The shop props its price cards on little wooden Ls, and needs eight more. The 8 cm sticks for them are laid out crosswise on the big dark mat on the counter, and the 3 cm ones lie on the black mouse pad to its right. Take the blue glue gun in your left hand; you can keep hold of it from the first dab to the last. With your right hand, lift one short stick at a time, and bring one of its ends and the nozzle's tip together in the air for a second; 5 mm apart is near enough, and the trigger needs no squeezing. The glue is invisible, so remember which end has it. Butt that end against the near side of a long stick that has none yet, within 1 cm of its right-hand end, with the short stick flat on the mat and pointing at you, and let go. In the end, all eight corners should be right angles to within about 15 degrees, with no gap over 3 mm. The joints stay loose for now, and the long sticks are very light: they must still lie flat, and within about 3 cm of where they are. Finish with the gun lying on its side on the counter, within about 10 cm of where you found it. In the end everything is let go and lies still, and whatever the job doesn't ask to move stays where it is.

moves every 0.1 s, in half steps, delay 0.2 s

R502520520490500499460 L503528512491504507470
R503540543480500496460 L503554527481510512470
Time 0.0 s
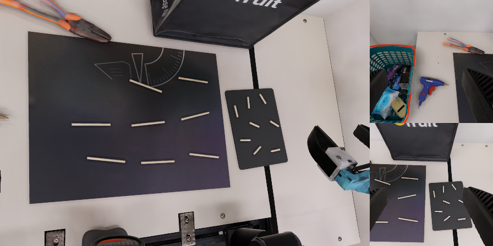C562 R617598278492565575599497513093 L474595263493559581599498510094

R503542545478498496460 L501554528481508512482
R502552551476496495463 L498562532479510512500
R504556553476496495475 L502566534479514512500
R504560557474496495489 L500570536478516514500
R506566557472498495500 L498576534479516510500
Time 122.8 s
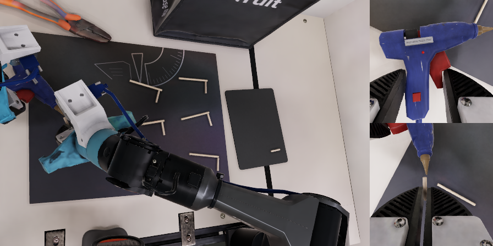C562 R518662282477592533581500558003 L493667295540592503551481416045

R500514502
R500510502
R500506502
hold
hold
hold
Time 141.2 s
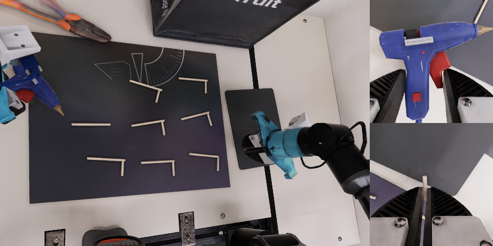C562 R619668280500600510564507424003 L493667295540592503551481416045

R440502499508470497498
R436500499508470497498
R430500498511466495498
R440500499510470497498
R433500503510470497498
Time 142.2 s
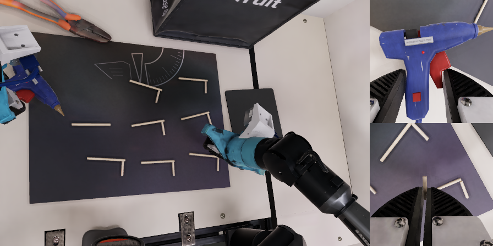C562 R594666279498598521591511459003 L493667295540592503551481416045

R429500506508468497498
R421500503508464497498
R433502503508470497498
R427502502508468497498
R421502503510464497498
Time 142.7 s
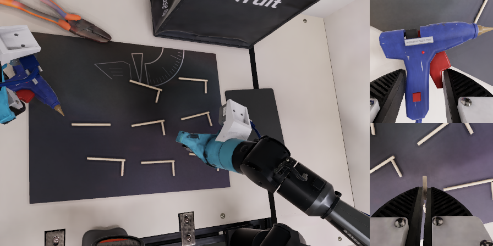C562 R579665279495597525598510481003 L493667295540592503551481416045

R433502505508470497498
R425502502510466497498
R419502501510460497498
R432502500508466497498
R424502500508464497498
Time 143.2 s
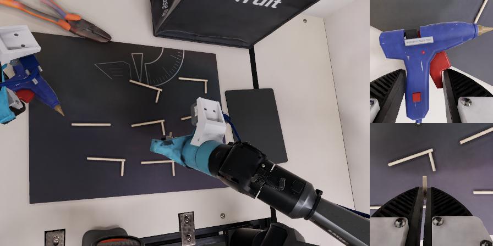C562 R566665279491595529600509502003 L493667295540592503551481416045

R418502499511462495498
R432504500508466497498
R426502498508464497498
R418502499510460497498
R430504498508466497498
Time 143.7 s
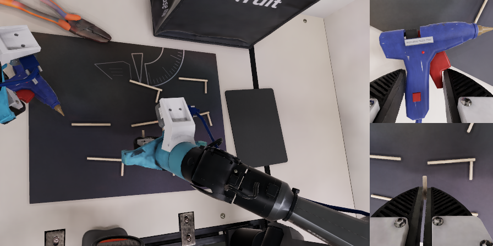C562 R553664279486594531597506524003 L493667295540592503551481416045

R426502496508464497498
R418502497511460495498
R430504498508466497498
R428504498508470497498
R428504498506474497498
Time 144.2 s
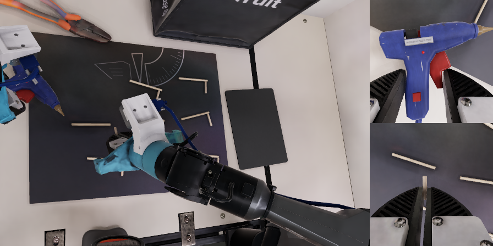C562 R538663279480593532589503546003 L493667295540592503551481416045

R428504500506476497498
R450506498504482496498
R460508502502488496498
R465510504500494496498
R467510504
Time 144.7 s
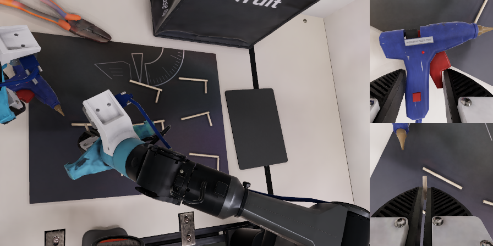C562 R526662279477591533582500557003 L493667295540592503551481416045

R472510503
R476512501
R478512500
R480512500
R480512500
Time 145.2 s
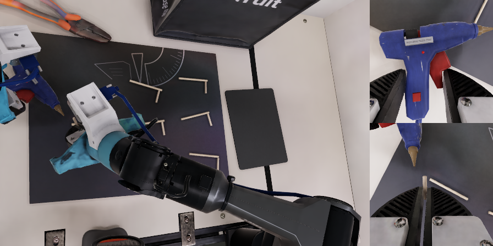C562 R521662282477591534582499557003 L493667295540592503551481416045

R482512502
R486510498
R491512495
R493512493
R495512493
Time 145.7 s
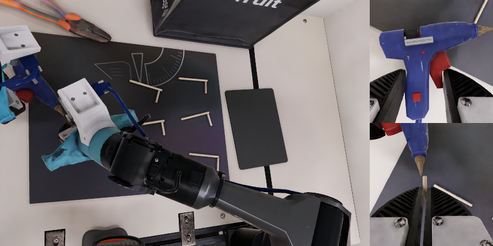C562 R519662283477591534582499558003 L493667295540592503551481416045

R495512493
R495510493
R495508493
R496506496
hold
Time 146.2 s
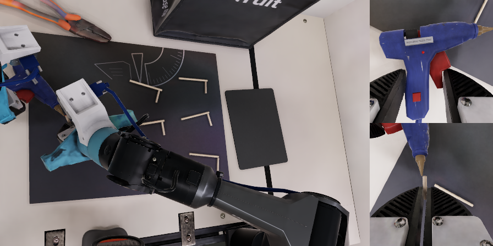C562 R519664283478592533581499558003 L493667295540592503551481416045

hold
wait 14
R519502492496502500498
R536502486494506497498
R546506485487518494498
R546502487479530494498
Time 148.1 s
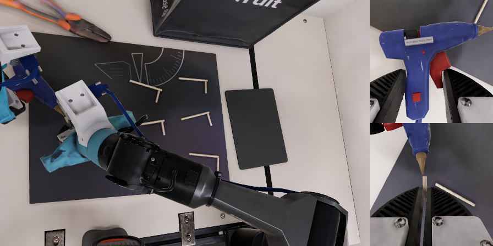C562 R520665281479593531581499558003 L493667295540592503551481416045

R549504493473538491498
R551506498471540489498
R548512499471540489498
R549518497469540487498
R549520497469540487498
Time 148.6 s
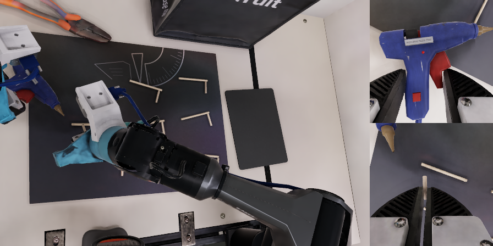C562 R528667279489597520592502540003 L493667295540592503551481416045

R549520497469540487498
R547524497473536489498
R541524496479528490498
R535524496485522492498
R531520495487516492498
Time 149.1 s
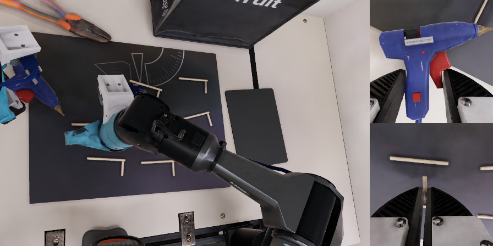C562 R535671279498600504599502517003 L493667295540592503551481416045

R525520497491510493498
R518520500494506495498
R516520502494504495498
R513522506496504496498
R509520507496504498498
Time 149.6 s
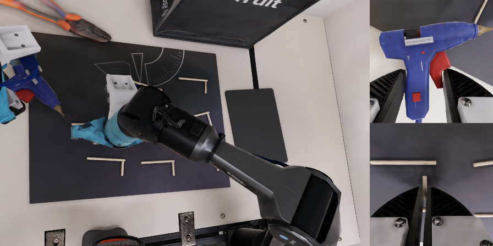C562 R538674279500600499599500512003 L493667295540592503551481416045

R507516507
R508510503
R508506501
R508506499
R508504501
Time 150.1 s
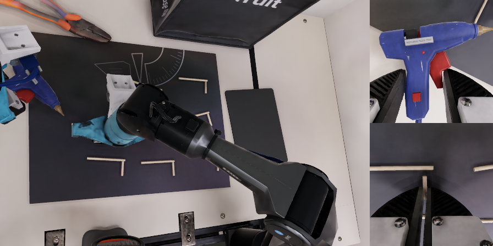C562 R539677280500600499599500511003 L493667295540592503551481416045

R508504501
R508504501
R506502499
R504502498
hold
hold
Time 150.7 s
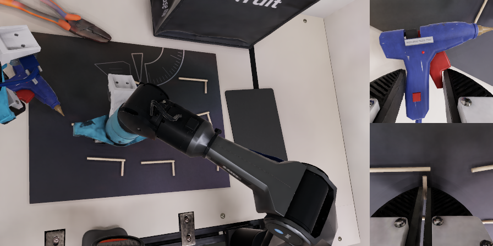C562 R539677281501600498600499510003 L493667295540592503551481416045

R502500502
R501500506
R501502508
R499500510
R497498510
R497498508
R497498506
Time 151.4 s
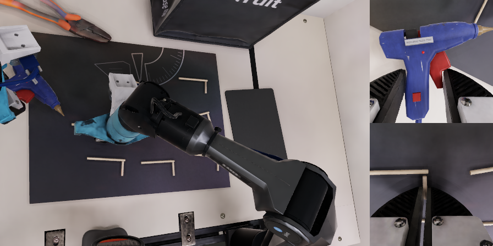C562 R540678281501600498600499510003 L493667295540592503551481416045

R498498504
R498498504
R498498504
R498498504
R498498502
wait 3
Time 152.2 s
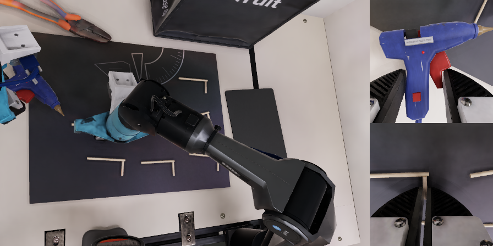C562 R540678282501600498600499510003 L493667295540592503551481416045

R498498500500500500514
R498498500500500500510
R500498500500500500506
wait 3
R508474497502500500528 L485502486504486502490
R514448498504500502528 L471504475506470505490
